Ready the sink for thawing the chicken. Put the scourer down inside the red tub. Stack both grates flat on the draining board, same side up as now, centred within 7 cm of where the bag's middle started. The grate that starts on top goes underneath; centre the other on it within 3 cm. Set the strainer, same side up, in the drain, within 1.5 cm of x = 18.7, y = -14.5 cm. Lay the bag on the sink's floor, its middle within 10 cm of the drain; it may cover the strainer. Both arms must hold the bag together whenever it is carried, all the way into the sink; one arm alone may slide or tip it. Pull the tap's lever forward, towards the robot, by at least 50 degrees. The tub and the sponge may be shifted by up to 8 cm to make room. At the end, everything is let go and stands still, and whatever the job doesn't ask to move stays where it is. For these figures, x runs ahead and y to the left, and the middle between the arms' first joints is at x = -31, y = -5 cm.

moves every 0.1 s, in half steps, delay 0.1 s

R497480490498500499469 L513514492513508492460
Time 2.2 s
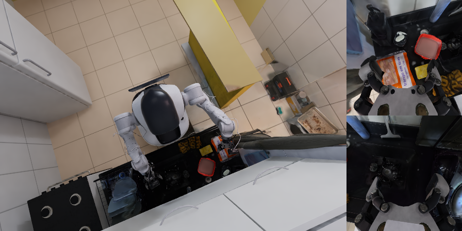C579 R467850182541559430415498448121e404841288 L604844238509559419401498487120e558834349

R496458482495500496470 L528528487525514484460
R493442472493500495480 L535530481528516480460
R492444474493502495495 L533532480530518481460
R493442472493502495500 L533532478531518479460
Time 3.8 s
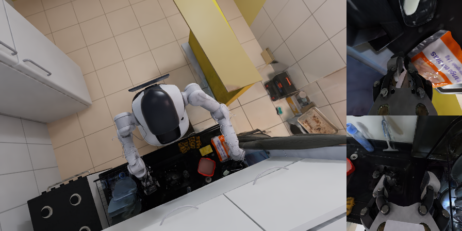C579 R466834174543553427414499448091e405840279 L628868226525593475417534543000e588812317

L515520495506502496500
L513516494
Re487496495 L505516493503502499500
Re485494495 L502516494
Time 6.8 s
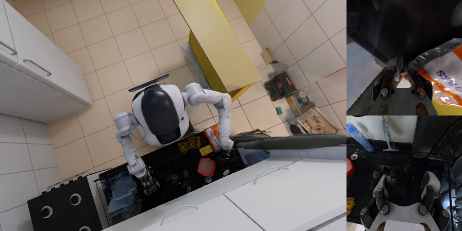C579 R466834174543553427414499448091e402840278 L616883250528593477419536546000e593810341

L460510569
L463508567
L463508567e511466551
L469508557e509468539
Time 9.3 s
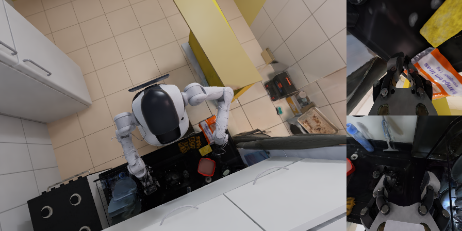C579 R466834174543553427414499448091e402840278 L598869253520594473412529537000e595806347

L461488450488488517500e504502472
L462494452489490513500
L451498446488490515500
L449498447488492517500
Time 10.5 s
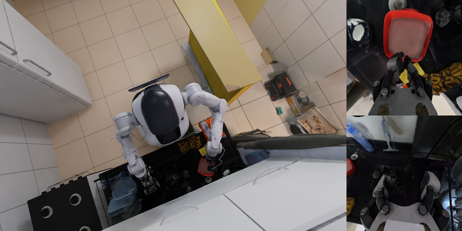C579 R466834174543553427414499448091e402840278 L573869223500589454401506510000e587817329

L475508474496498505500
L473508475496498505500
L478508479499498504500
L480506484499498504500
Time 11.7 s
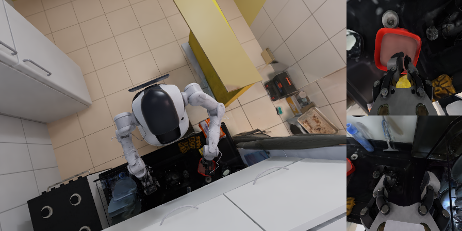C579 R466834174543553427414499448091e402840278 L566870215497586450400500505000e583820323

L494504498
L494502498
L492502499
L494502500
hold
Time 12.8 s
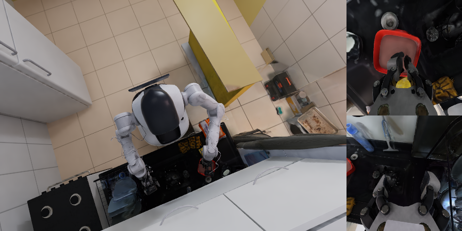C579 R466834174543553427414499448091e402840278 L566875213497586449400500506000e582820323

L498558518
L499536527
L495518537
L496504541
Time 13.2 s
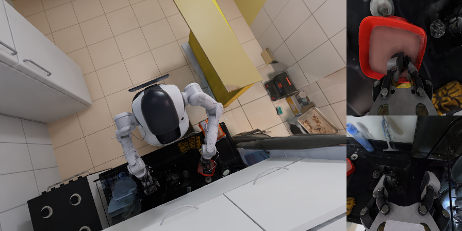C579 R466834174543553427414499448091e402840278 L565883218497586450400500506000e581822326

L497502544
L504484518
L509466493
L511432481
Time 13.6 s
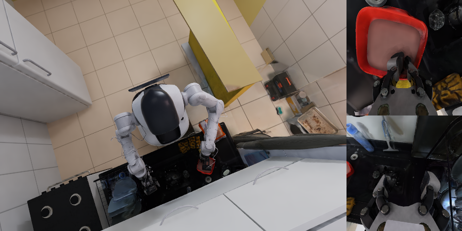C579 R466834174543553427414499448091e402840278 L564881222497587451400500507000e583821330

L508410484
L509438488e505494493
L509474493e498502499
L504496499
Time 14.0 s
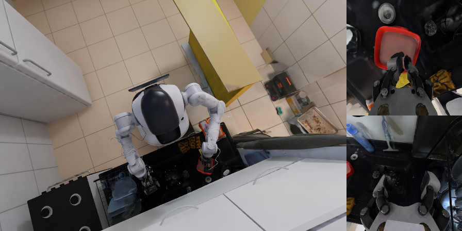C579 R466834174543553427414499448091e402840278 L564870220497587450400500506000e584820328

L504498501
L504498499
L504498499
L504498499
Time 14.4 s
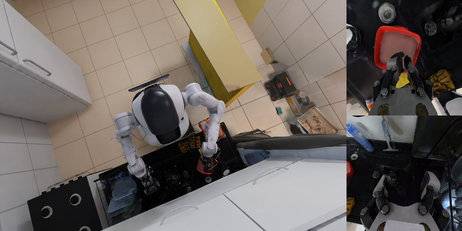C579 R466834174543553427414499448091e402840278 L565870220497587450400500506000e584820328

hold
hold
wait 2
L476496496497514503536
L453494494492528504536
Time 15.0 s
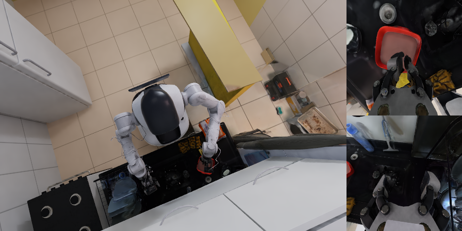C579 R466834174543553427414499448091e402840278 L563869220494586449400499510008e584820328

L444494490492534504527
L440498495493536502508
L441496493493534502500
L439496493492536504500
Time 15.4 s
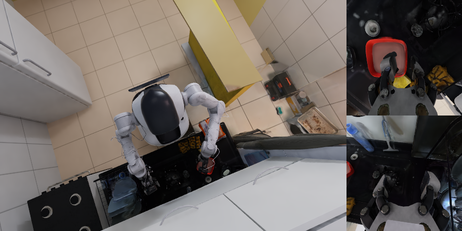C579 R466834174543553427414499448091e402840278 L552868218480583447406499534034e584820327

L433498486492534504500
L428504482495532502500
L445504487497522501500
L451510482497512501500
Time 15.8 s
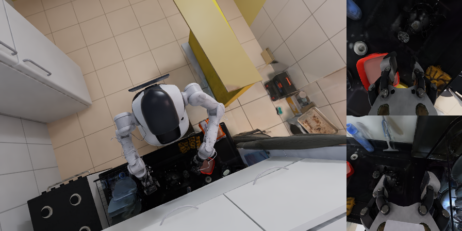C579 R466834174543553427414499448091e402840278 L540867215467580449415499553034e582820322

L441516474497512501500
L427518473497514501500
L432520469498508499500
L435524468
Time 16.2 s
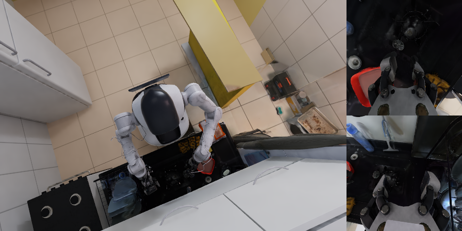C579 R466834174543553427414499448091e402840278 L528870209464579450419500558034e576823315

L435526468500504500500e450516461
L437528469e448514460
L437528469
L444528471
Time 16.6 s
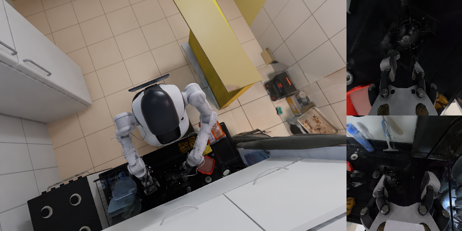C579 R466834174543553427414499448091e402840278 L516875202463578450419500559034e568825308

L462518482
L474522489
L480528491
L481530495
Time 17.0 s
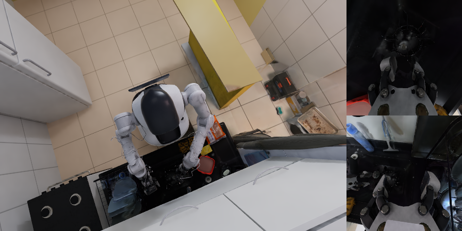C579 R466834174543553427414499448091e402840278 L511880199463578450419500559034e562825304

L484526496
L486520497
L486516497
L488514498
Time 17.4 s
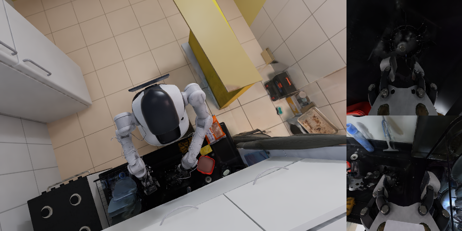C579 R466834174543553427414499448091e402840278 L509884198463578450419499559034e560826303

L488514498
L488514498
L490512498
L492508499
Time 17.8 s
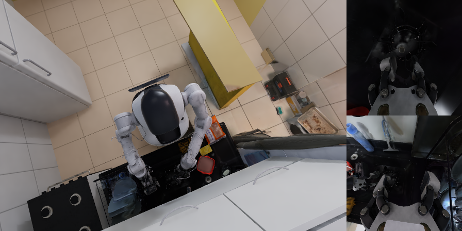C579 R466834174543553427414499448091e402840278 L507886197463578450419499559034e558826302

L496504501
L496502501
L496502501
L496502501
L496500501
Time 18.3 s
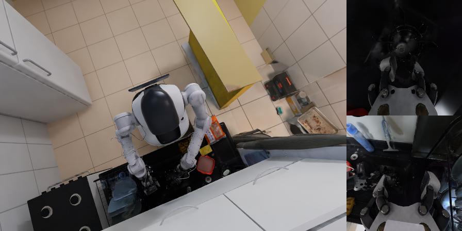C579 R466834174543553427414499448091e402840278 L507886197463578450419499559034e558826301

hold
hold
hold
L497516503
L497530503
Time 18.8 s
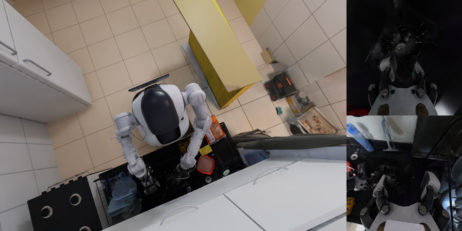C579 R466834174543553427414499448091e402840278 L506887197463578450420500560034e558826301

L497534508
L497530508502498501500
L496524505
L498520506
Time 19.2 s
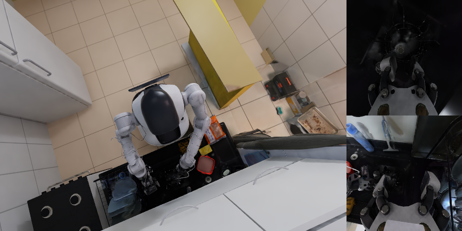C579 R466834174543553427414499448091e402840278 L506892197463578450419500559034e557826301

L499518504
L499518504
L499518504
L499518504
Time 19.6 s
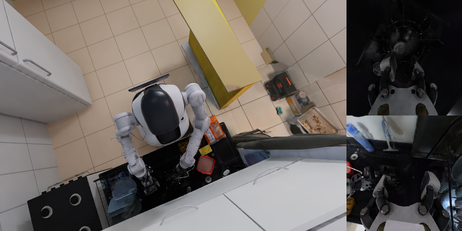C579 R466834174543553427414499448091e402840278 L506895197463578449419500559034e556826301

L499512504
L499506504
L499502504
L499502504
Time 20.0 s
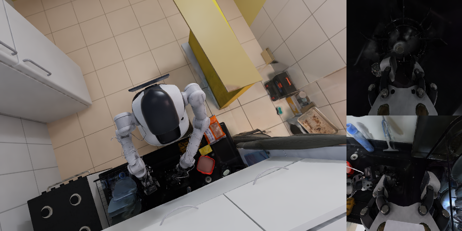C579 R466834174543553427414499448091e402840278 L506896197463578450419500559034e555827301

hold
hold
hold
L500500500500500500465
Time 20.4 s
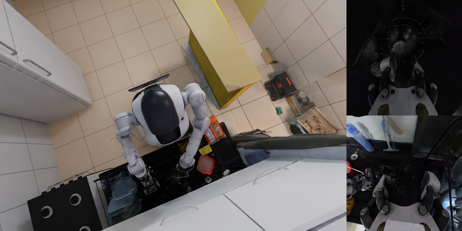C579 R466834174543553427414499448091e402840278 L506897198463578450419500559034e555827301

L500500500500500500465
L500500500500500500478
hold
hold
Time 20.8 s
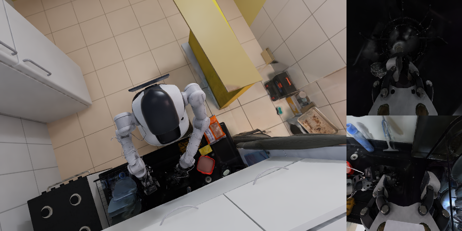C579 R466834174543553427414499448091e402840278 L506897198463578450419500559003e555827301

hold
L500484500
L500466500
L501438496
L503416491
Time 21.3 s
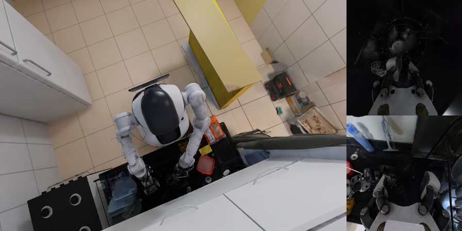C579 R466834174543553427414499448091e402840278 L505892199464580452420499560003e557827302

L505440487
L503470486
L505490491
L505492493
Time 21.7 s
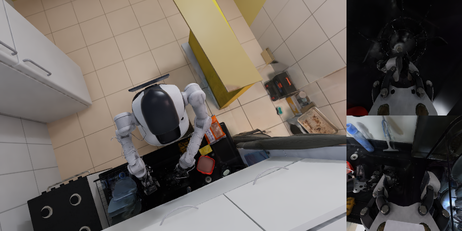C579 R466834174543553427414499448091e402840278 L505885199463579451420500559003e558826302

L505492493
L505492493
L505492493
L502494494
L501496496
hold
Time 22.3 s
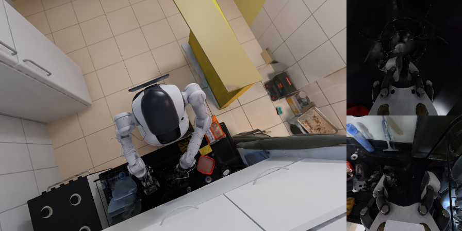C579 R466834174543553427414499448091e402840278 L506885198463579450419500559003e559826303

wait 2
L521458507
L543418518
L561408524498492499497
L569418533498486499497
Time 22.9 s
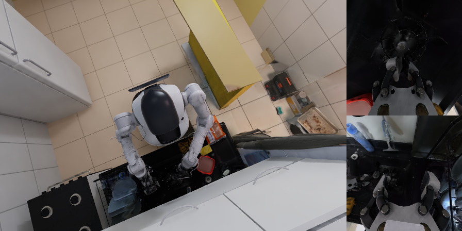C579 R466834174543553427414499448091e402840278 L513872201465579449418500557003e565825306

L566452541500478500497
L562480541500472500497
L546498538502478501497
L546502538503476499497e502514552
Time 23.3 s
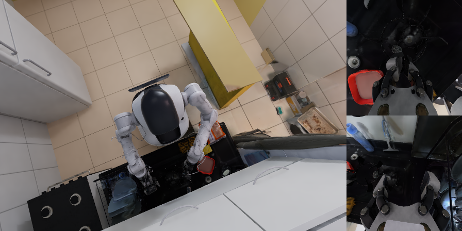C579 R466834174543553427414499448091e402840278 L526865208473578444409499542003e571826316

L555502541501468498497e502516558
L539506533500476500497
L541506534502478501497
L554504539502470501497
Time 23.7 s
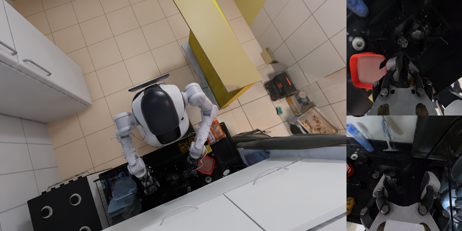C579 R466834174543553427414499448091e402840278 L535864214485578440403499524003e572828325

L544504531501478498497
L539506533500478500497
L552504538500470500497
L542506530503478499497
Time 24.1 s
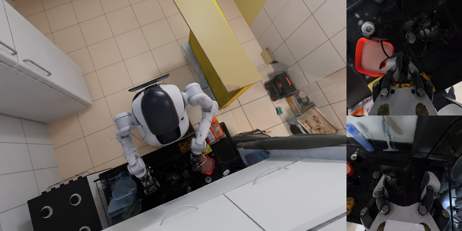C579 R466834174543553427414499448091e402840278 L546865221497578438400500504003e573828332

L540504529502478501497
L555502535500468500497
L543504528501476498497
L538504529502478501497
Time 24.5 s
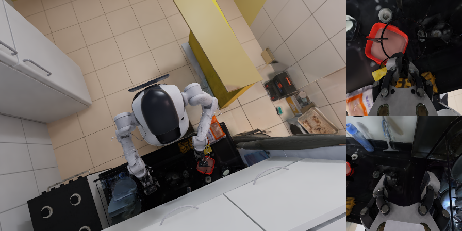C579 R466834174543553427414499448091e402840278 L555865226508578438401500486003e573828339

L554504534502470501497
L544504526503478499497
L540504525501478498497
L555502530500468500497
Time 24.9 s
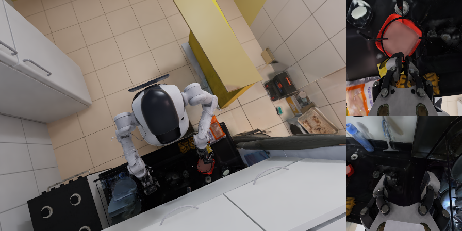C579 R466834174543553427414499448091e402840278 L564864231519578441405499468003e573828343

L540506525502478501497
L542504524503478499497
L557502531501468498497
L543502522501478498497
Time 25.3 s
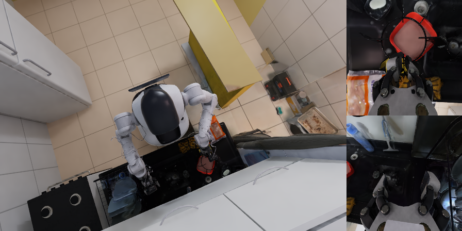C579 R466834174543553427414499448091e402840278 L574864237531578446414499449003e572829345

L541504523502478501497e475514510
L557504529502468501497e463520508
L541506521501476503497
L541506521502476501497
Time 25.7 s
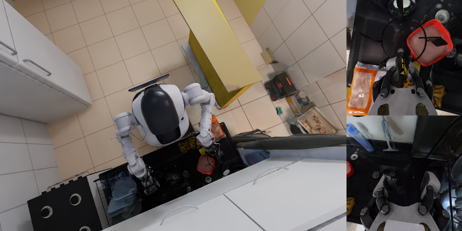C579 R466834174543553427414499448091e402840278 L583864241540579452424500436003e568830347

L556506527500468500497
L543504518500478500497e453522496
L543512518502480501497e435530491
L547528523501472503497
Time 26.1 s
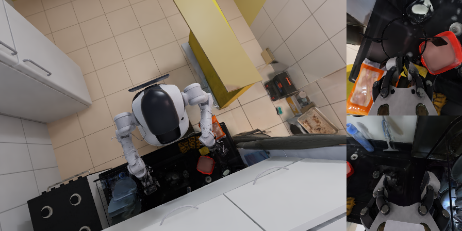C579 R466834174543553427414499448091e402840278 L593865244547578460436499423003e563833346

L542522519502478501497
L520532509502492501497e453516494
L512540502e439518493
L504548506
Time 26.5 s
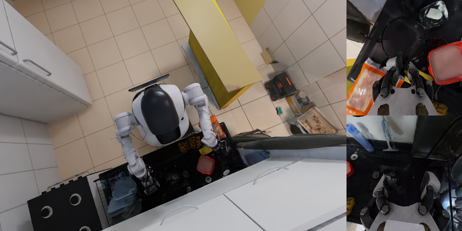C579 R466834174543553427414499448091e402840278 L599870246551578464443500418003e555836344

L506540506
L504530506502498501497e468508495
L500524506e462508493
L496522505
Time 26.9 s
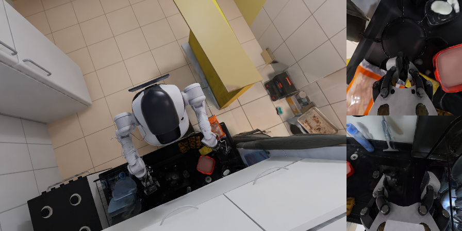C579 R466834174543553427414499448091e402840278 L600876246551578465444499417003e549837344

L499520504
L499520504
L497520503e476504496
L497520503e474504495
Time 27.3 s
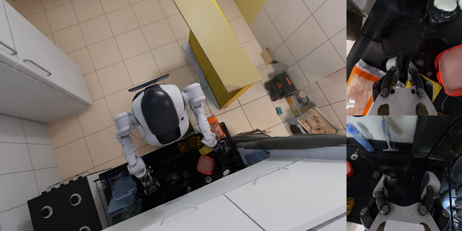C579 R466834174543553427414499448091e402840278 L600879246551578465444500417003e546838343

L497516503
L499510504
L499506504
L497504503
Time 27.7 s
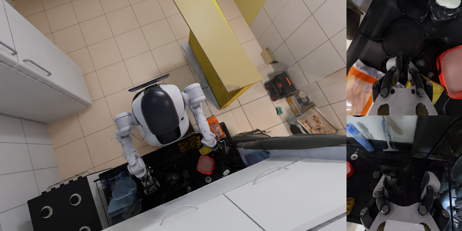C579 R466834174543553427414499448091e402840278 L600880247551578465444500417003e544838343

L497504503
L497504501
L497504501
L497502501
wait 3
L497486501500500500533
L498470499500500500533
L494436494498504499525
L490412488498508499507
L466434471497522497500e503500491
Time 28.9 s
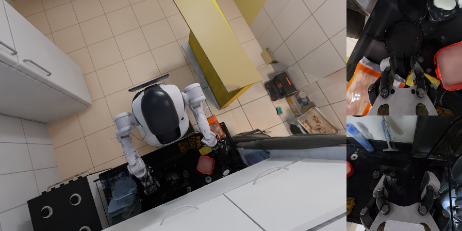C579 R466834174543553427414499448091e402840278 L599871247549580466443500418035e545838343

L444470461497532497500e492502499
L448494473500524500500
L450496473500524500500
L438498467498532499500
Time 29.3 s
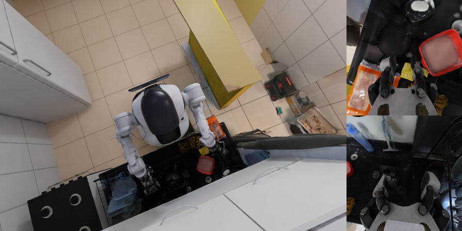C579 R466834174543553427414499448091e402840278 L589867241543579456429500430035e545838342

L452498474498524499500
L452500479500524500500
L441498470500532500500
L452496474498524499500
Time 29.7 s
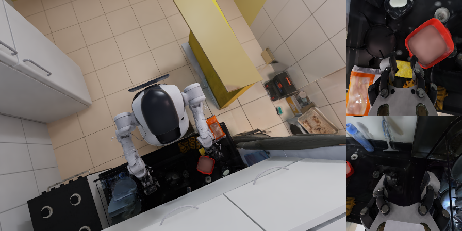C579 R466834174543553427414499448091e402840278 L578867236533579449416499446035e546838343

L453494472499524497500
L439496467499532497500
L452496474498524499500
L454498475500524500500
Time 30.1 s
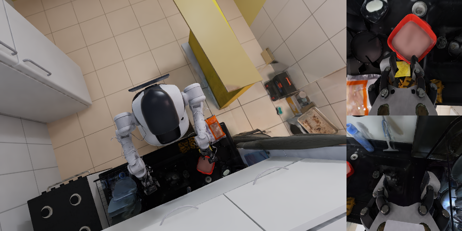C579 R466834174543553427414499448091e402840278 L569867231524579443408499460035e547838342

L441498468500532500500
L454498475498524499500
L454496475499524497500
L439498467501532498500
